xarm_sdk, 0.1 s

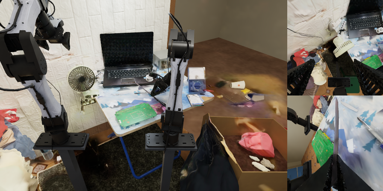R 278 -164 60, -27 72 -64, 75 -26 -61, 11. L 275 270 317, 47 0 -88, 0 -100 0, 94. Camera -518 -122 625, 81 1 -59, 1 -100 0
right.set_servo_cartesian([278.3, -164.0, 59.9, -136.6, -27.9, 46.7])
right.set_gripper_position(102)
left.set_servo_cartesian([275.0, 270.3, 317.1, -179.8, -28.1, -0.1])
left.set_gripper_position(850)

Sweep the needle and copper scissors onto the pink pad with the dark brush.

right.set_servo_cartesian([276.0, -156.7, 60.6, -136.5, -27.8, 46.7])
right.set_gripper_position(0)
left.set_servo_cartesian([275.0, 270.3, 317.2, -179.8, -28.1, -0.1])
